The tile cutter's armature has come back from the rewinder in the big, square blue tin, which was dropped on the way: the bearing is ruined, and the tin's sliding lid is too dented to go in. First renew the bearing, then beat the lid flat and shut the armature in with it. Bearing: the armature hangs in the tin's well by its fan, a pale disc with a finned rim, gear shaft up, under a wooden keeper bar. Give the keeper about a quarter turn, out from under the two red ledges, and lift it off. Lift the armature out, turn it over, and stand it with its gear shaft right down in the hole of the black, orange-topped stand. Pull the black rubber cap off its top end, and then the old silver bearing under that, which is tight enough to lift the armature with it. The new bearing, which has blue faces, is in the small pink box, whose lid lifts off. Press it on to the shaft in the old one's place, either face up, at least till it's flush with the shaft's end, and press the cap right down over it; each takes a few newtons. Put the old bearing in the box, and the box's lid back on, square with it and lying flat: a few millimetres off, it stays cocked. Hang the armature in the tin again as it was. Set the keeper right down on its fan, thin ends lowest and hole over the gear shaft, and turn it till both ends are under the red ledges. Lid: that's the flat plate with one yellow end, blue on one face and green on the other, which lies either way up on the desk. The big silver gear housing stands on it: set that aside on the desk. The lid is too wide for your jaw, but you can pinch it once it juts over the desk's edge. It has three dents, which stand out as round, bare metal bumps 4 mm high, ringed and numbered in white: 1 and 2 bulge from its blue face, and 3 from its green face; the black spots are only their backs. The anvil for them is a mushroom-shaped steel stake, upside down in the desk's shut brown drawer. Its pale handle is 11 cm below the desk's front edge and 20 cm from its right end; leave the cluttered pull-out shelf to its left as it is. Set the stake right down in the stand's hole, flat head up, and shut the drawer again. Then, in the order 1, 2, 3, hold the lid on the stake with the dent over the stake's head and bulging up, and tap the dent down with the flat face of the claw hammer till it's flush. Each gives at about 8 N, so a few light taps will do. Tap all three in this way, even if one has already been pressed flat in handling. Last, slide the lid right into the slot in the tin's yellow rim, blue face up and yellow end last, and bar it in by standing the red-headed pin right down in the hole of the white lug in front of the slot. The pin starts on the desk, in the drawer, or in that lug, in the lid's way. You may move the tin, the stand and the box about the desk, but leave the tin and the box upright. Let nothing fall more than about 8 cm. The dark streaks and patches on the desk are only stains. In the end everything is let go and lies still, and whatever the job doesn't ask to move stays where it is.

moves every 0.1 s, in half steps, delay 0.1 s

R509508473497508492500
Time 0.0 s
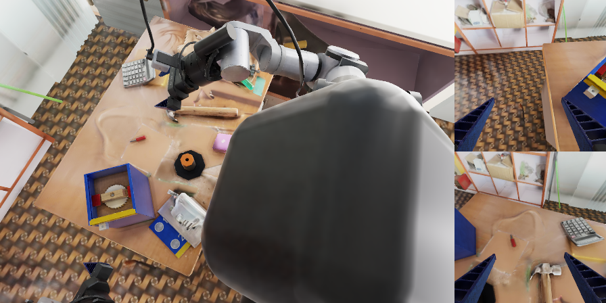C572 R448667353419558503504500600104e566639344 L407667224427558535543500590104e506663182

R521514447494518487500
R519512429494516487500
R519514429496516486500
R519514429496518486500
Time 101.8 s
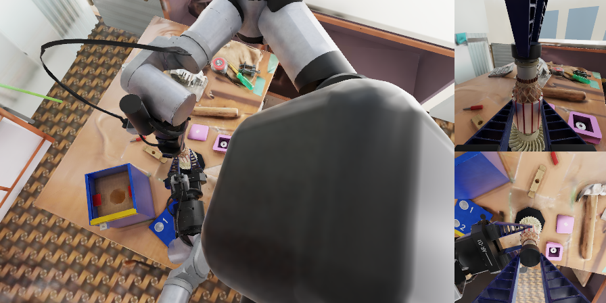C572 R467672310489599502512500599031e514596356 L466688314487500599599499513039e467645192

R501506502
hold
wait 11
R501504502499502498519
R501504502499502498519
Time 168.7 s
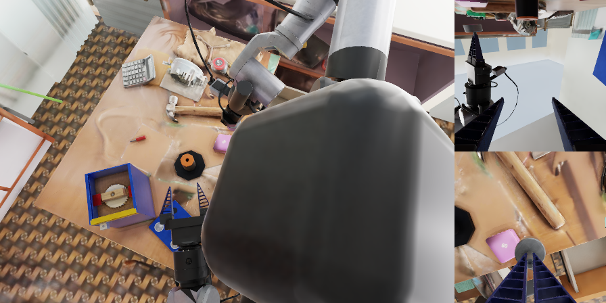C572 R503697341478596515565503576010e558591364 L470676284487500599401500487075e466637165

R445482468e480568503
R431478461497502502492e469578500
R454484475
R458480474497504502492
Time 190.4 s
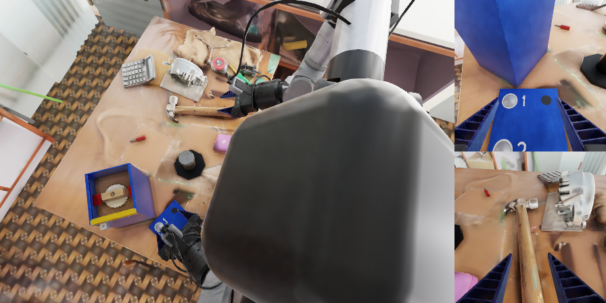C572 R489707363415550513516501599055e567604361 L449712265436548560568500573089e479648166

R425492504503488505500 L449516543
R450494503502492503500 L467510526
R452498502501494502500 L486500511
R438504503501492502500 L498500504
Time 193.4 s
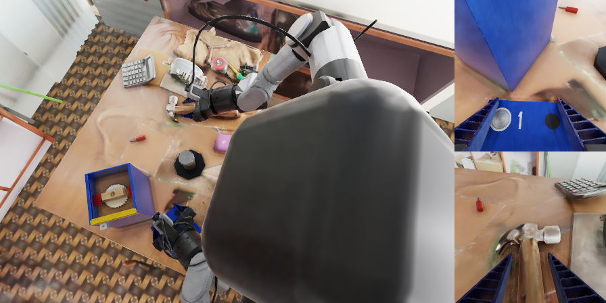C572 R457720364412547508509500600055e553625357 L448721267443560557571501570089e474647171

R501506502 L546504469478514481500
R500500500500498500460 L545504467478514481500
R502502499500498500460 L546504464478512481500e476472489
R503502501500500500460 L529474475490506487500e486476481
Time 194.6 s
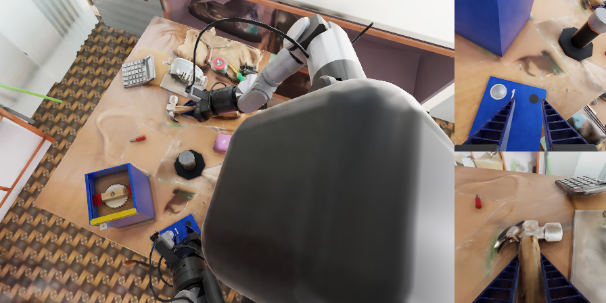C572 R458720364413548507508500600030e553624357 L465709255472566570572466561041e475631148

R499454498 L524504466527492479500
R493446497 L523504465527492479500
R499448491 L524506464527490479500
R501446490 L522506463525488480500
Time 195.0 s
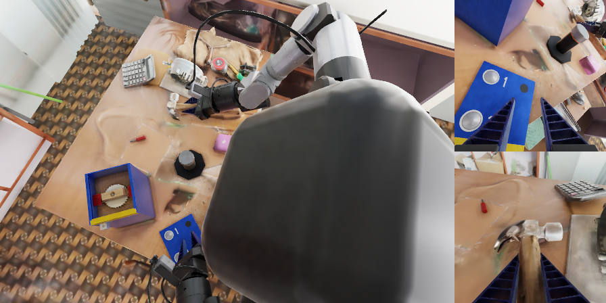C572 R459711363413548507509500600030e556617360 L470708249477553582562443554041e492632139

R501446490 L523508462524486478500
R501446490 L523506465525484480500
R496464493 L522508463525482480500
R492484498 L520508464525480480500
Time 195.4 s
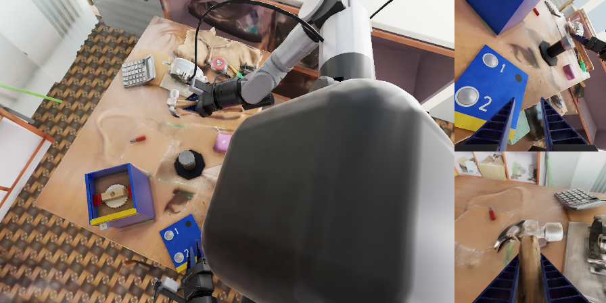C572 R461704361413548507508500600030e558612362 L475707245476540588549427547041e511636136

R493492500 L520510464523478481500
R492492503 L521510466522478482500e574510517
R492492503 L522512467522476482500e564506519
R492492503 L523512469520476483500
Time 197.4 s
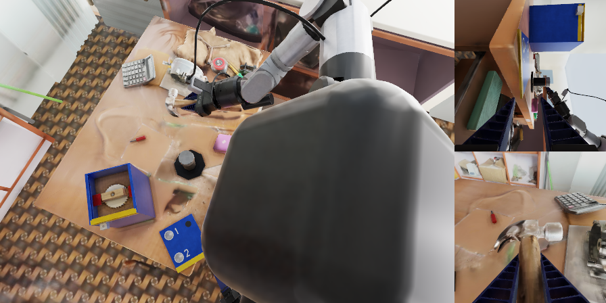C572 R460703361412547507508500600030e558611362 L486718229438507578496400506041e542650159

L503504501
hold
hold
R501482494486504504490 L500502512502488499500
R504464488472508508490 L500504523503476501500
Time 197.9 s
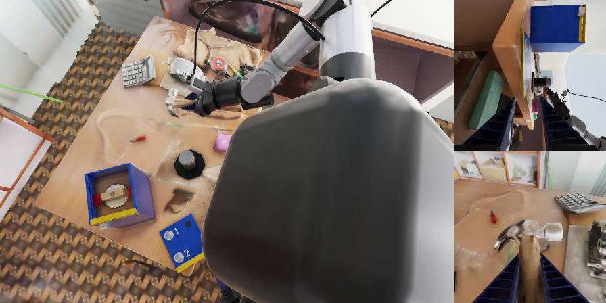C572 R460702361411546507510505599030e558610362 L485718230435506576497400505041e543652162

R508460486467508511490 L497506530503474501500
R509462485466508510490 L489506528500478500500
R508462486468510508490 L476504529500488500500
R507460484467510511490 L469504529
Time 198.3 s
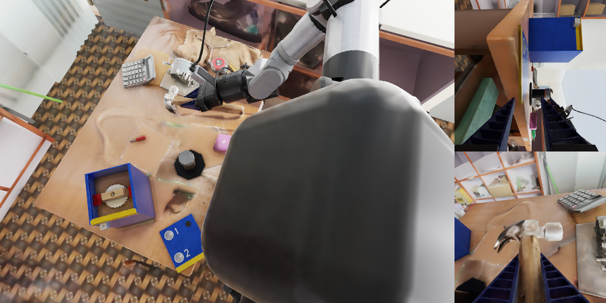C572 R461692358408540502516531594030e561605363 L483719237425505566496400503041e546653170

R509466480467508511490 L476500518500500500460e480506491
R512472481468508508490 L493498507500500500460e486502485
R511474479466508510490 L507490503504504502475
R512478478466508510490 L502474503508502509495
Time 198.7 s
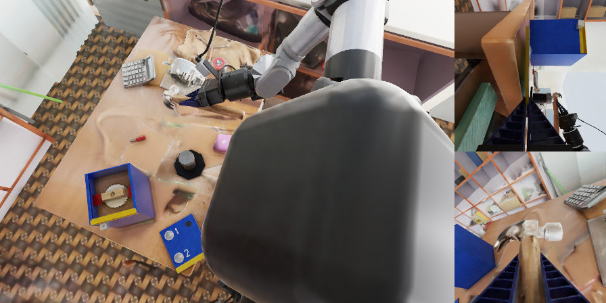C572 R462685354405532499518555582030e562602363 L480719239425504566497400503004e545654169

R513488480472508508490 L500452507506506506500
R513492483476506508490 L501436513501510502500
R510494482477506505490 L504422514501510502500
R507498489487504501490 L504448510503506501497
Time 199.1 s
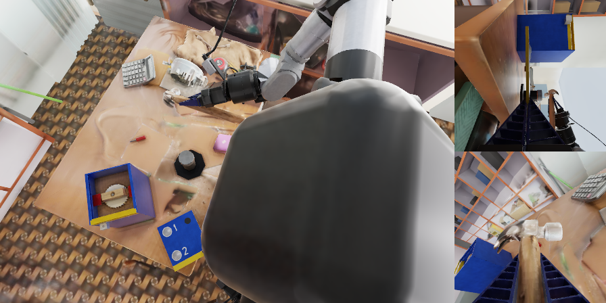C572 R463681351403526499518570570030e563602362 L480708241428501569500400501004e546650164

R508498486483504503490 L502452515503508501497e497480462
R512496481475506506490 L503442524500514500497e493476450
R512498481478506507490 L505436527503514501497
R512496478474506507490 L505446542503520501497
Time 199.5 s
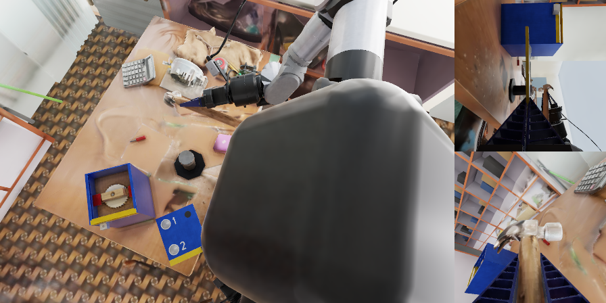C572 R464680348402521499517579559030e564604362 L480697245433501575500400501004e546646156

R514496473469508507490 L504458556500526500497
R511500479480506506490 L500468542502518503497
R510502482480506506490 L502480548504520502497
R512498478474506507490 L505492565500528500497
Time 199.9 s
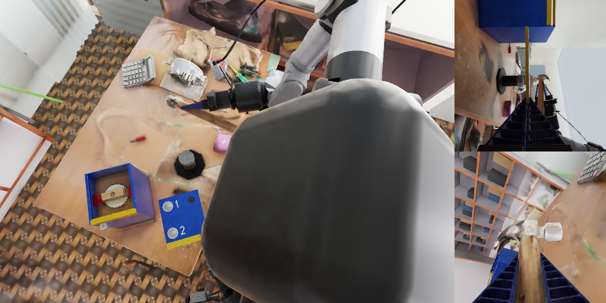C572 R466678344401515501514590541030e566608361 L481692256448501586499400501004e538647152

R512502478477504505490 L502488560501524502497
R511502479477506505490 L504490559503524501497
R511498476474508507490 L505496568500528500497
R512500478478506507490 L501496558499526503497
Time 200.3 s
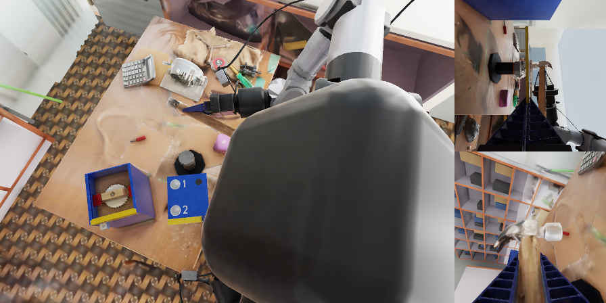C572 R467677340401510504511596525030e567611360 L481691269465500594499400500004e525651152

R510502482482504504490 L504496547501522502497
R508502483482504504490 L505500542500518500497
R509502485484504505490 L504500537501516502497
R509502487488502503490 L503500531501514502497
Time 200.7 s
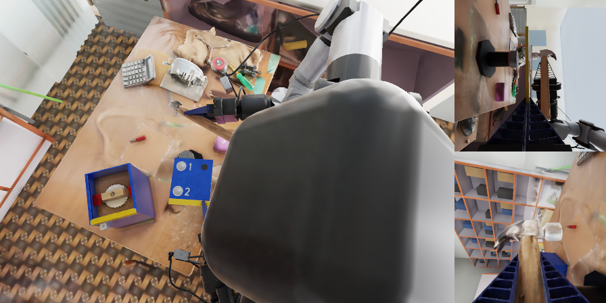C572 R468676337400507505507599514030e568614359 L481691277475500597500400500004e514654155

R508504490491502501490 L501498525500510500497
R505502490491502501490 L504498521500508500497
R504502491493500500490 L503498512
R506502491491502501490 L500498504
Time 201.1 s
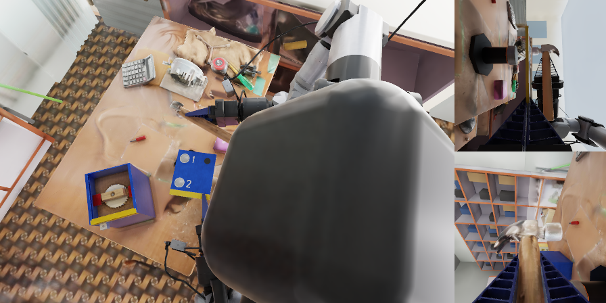C572 R469676336400506506506599508030e569616358 L481691281481500598500400500004e509655157

R508502486486504504490
R508502483483504503490
R509502485485502502490
R508500486486502504490
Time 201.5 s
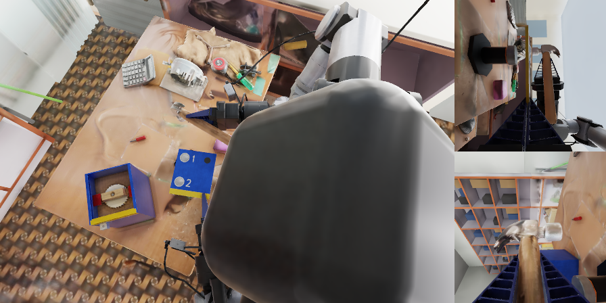C572 R470676334400504509504600499030e569618357 L481691281481500598500400500004e508655157

R506502487492502503490
R506504494
R505504497e492498503
R502504496e492498503
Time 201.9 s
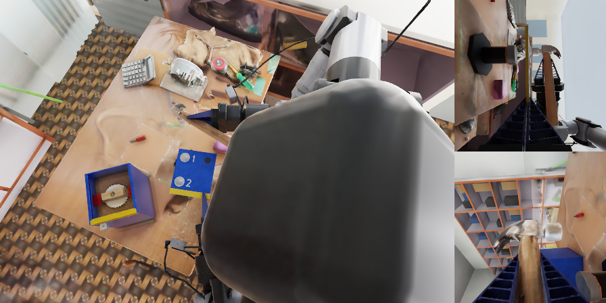C572 R470676333401503510502600496030e569619356 L481691281481500598500400500004e508655157

R501502494
hold
hold
hold
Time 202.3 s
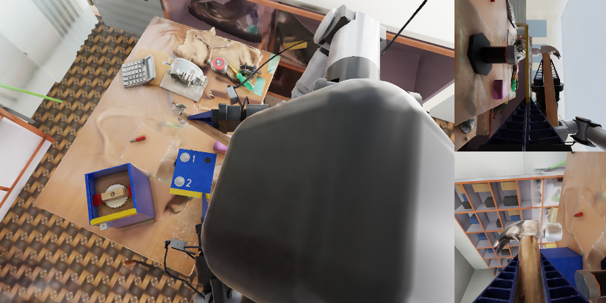C572 R471676333400503509503600496030e569619356 L481691281481500598500400500004e508655157

hold
hold
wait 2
R505502471500490500490 L497514507500504500497
R509504443500480500490 L493526511500506500497
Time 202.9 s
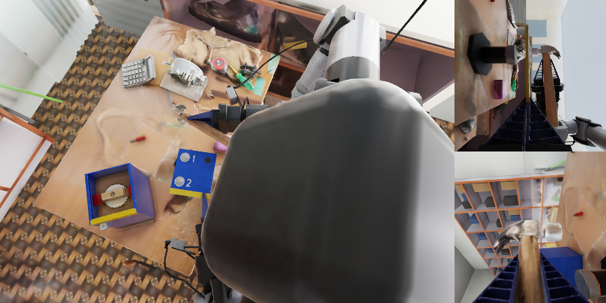C572 R471675330400502506502600496030e569619356 L482691281482500598500400500004e507655158

R511508439499480498490 L489530512498506501497
R507504465499488498490 L493518507
R505504471497490499490 L498512504
R505502466498490501490 L501512502
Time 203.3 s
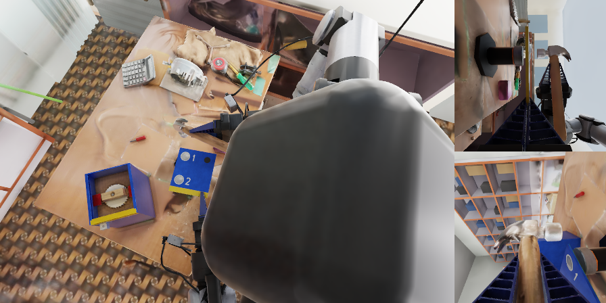C572 R473676321400503495503600496030e568620357 L480696283485500599500400500004e504656161

R505506471500490500490e483502503 L501512502
R504504476500492500490e481498507 L498510501
R503504482502494499490 L498506501
R503504486501496497490 L500506500
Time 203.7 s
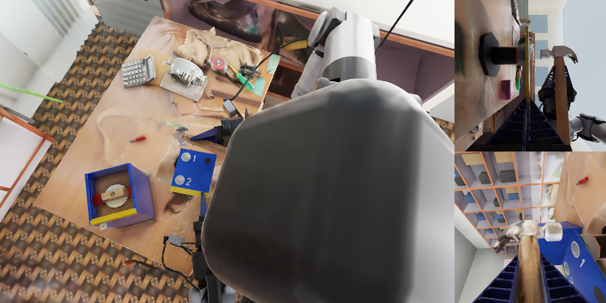C572 R473677315401503489503600496030e566620357 L480698283485500599500400500004e504657163

R503502486499494498490 L501504502
R503500486 L501504502
R504502488500496500490 L501504502
R503504486500496500490e483500503 L500504500
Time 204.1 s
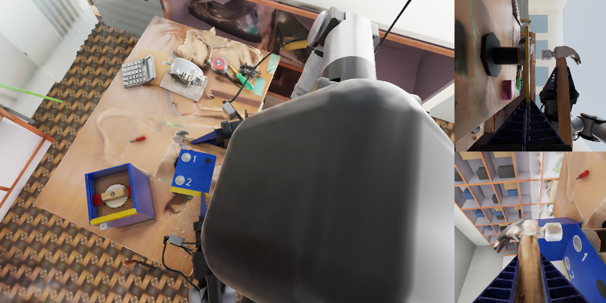C572 R474677313401503486503600496030e565620357 L480698283485500599500400500004e504657163

R501504490e482500504 L498504501
R501502497
hold
hold
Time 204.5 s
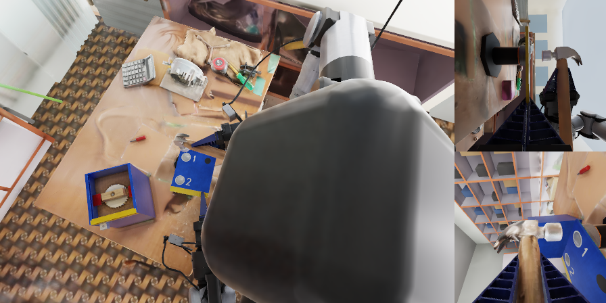C572 R474677311401503485503600496030e563621357 L480699283485500599500400500004e504657164

hold
R502520485
R505540466
R505556473
R503564493
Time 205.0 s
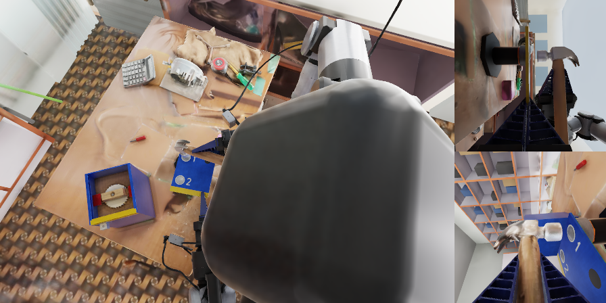C572 R474684307401502485502600495030e562627355 L480699283485500599500400500004e504658164

R502540503
R504522502e488504500
R508492505501498494490e492476517
R508464509501498494490
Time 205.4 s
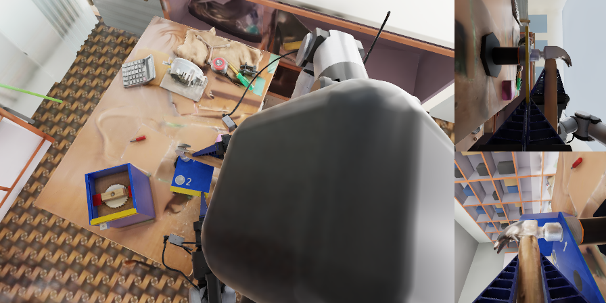C572 R474685307401501485502600496030e561630353 L480699283485500599500400500004e504658164

R506498506
R501542497
R502540499
R501520502
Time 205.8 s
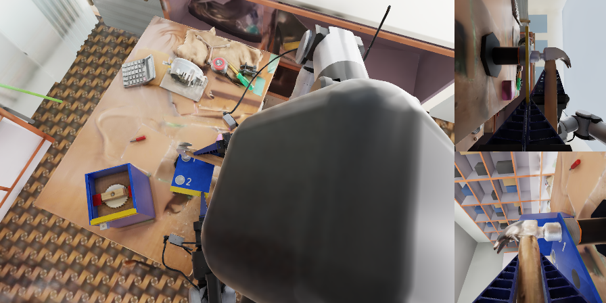C572 R474686308401499485500600496030e560628354 L480699283485500599500400500004e504658164

R506490506500500493490
R507464507500500493490
R506496506e486490508
R501538497e476530489
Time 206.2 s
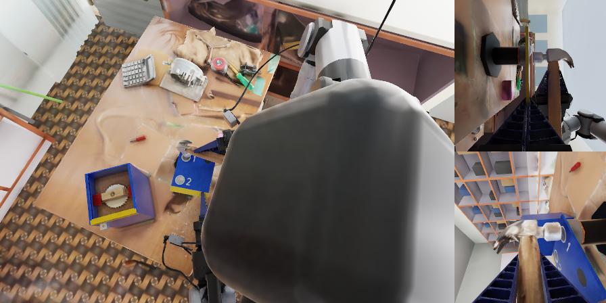C572 R475683309401502485503600496030e560626355 L480699283485500599500400500004e504658164

R502542496
R503520501
R506518501
R506472501
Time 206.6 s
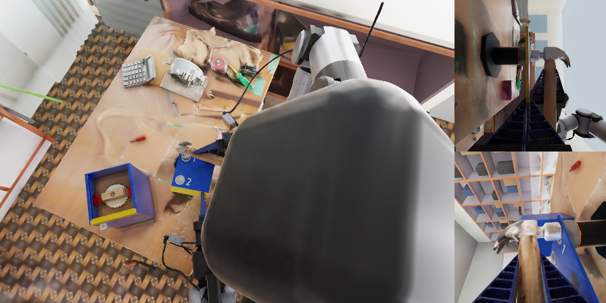C572 R474686309401500485501600496030e558627355 L480699283485500599500400500004e504658164

R506426501
R503438498
R500480496
hold
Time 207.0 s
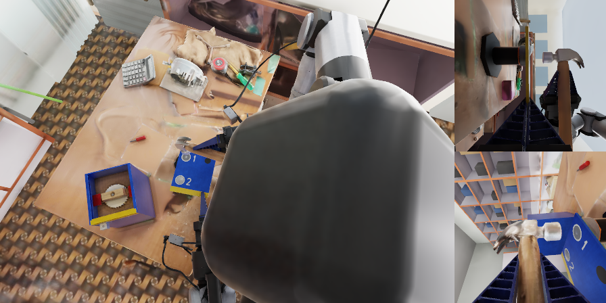C572 R475677309401503485504600496030e559621358 L480699283485500599500400500004e504658164

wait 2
R496520500
R492540498
R493554500
R496560500
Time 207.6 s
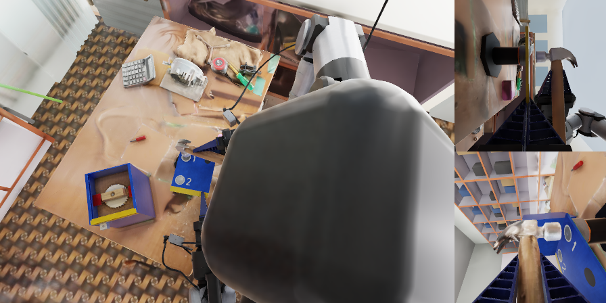C572 R474684309401503485504600495030e558625356 L480699283485500599500400500004e504658164

R499538503
R503520501
R503490498
R504464495
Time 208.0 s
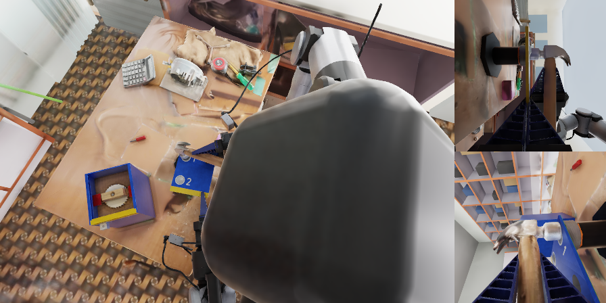C572 R473686308401502485502600496030e557629354 L480699283485500599500400500004e504658164

R503496493e489494505
R500538496e479532485
R501542497
R501522502
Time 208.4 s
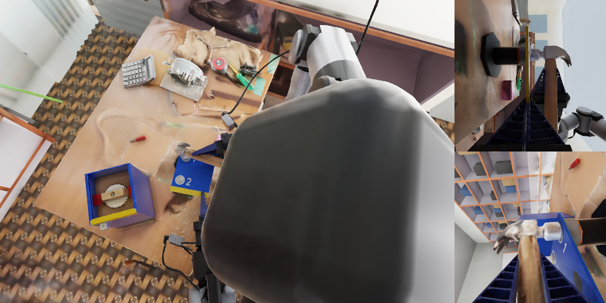C572 R473686308401500485501600496030e556628355 L480699283485500599500400500004e504658164

R506518501
R507472500
R507426500
R503438498
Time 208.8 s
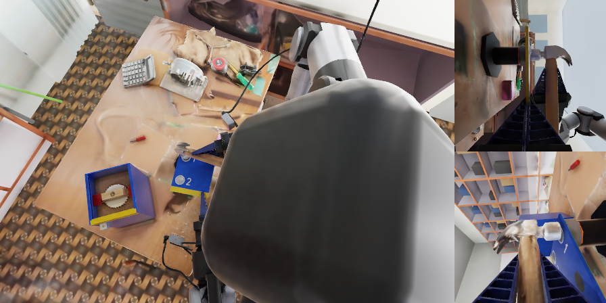C572 R474680308401504485504600497030e556626356 L480699283485500599500400500004e504658164

R497476495
hold
hold
hold
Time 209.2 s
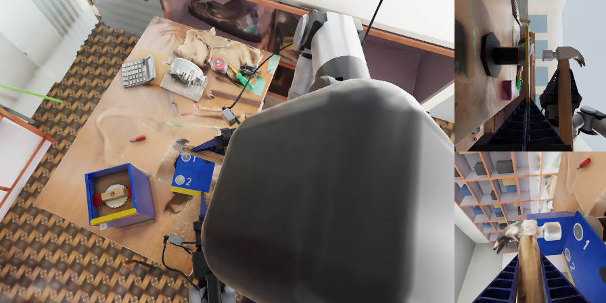C572 R474677308401503485504600496030e557622358 L480699283485500599500400500004e504658164

R507518503
R515536505
R514558503
R507570500
R503542501
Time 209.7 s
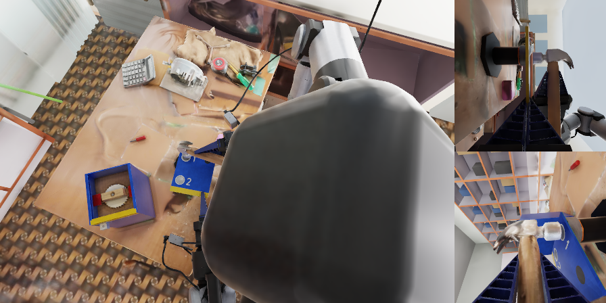C572 R475686308401501485502600495030e557626356 L480699283485500599500400500004e504658164

R506522501
R503492508501500494490
R497462511501500494490
R498498508
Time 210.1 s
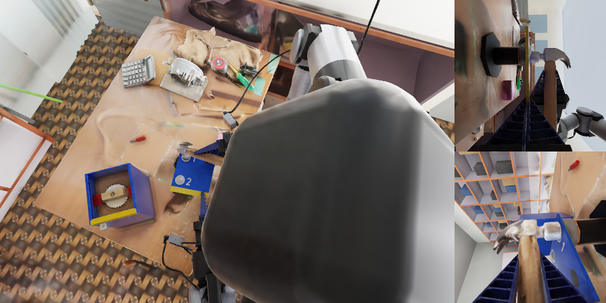C572 R475684310401503485504600496030e555628355 L480699283485500599500400500004e504658164

R496540498e479532485
R502542499e480528487
R503522501
R508520502501500494490
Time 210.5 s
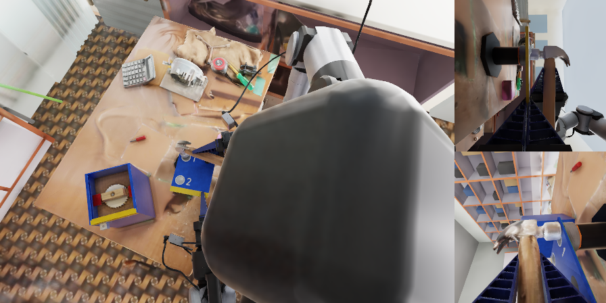C572 R474686309401499485500600496030e554627356 L480699283485500599500400500004e504658164

R508472502500500493490
R508424502502500492490
R503436498
R499476494
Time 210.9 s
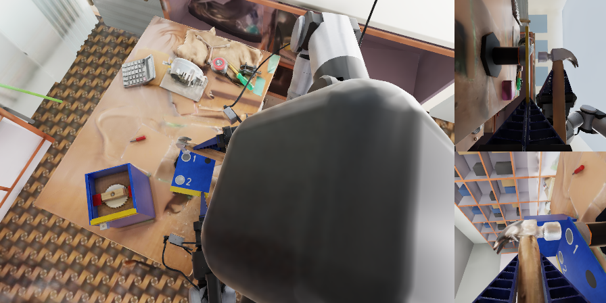C572 R475677310401503485504600497030e556621359 L480699283485500599500400500004e504658164

hold
hold
hold
L506496529
L513494558
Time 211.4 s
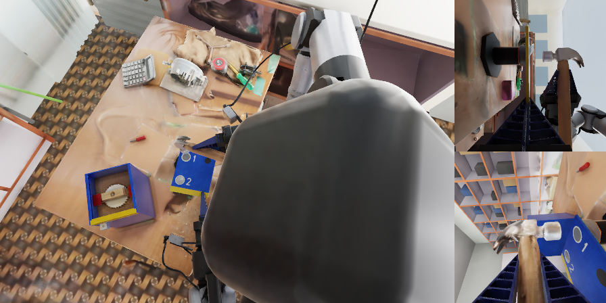C572 R475677310401503485504600497030e556620359 L480699285485500599500400500004e504658165

L513492555
L511496545
L510498546
L512500549
